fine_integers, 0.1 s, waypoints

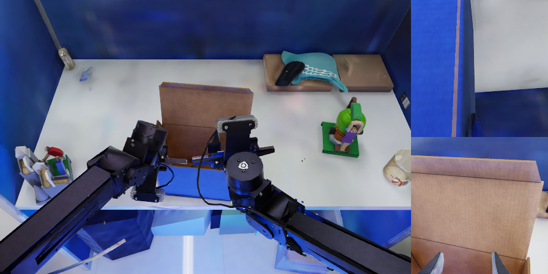R 412 -67 269, 98 11 -18, 12 -99 -1, 36. L 429 100 162, 63 -10 -77, 16 99 0, 2. Camera -6 3 854, 57 -3 -82, -6 -100 0
41169,-6688,26927,-23506,-1259,-19555,3620,42923,10043,16191,2023,24463,-679,236

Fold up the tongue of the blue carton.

41428,-11039,26299,-23342,-1344,-19601,4448,42713,9626,16356,2127,24491,-934,3172
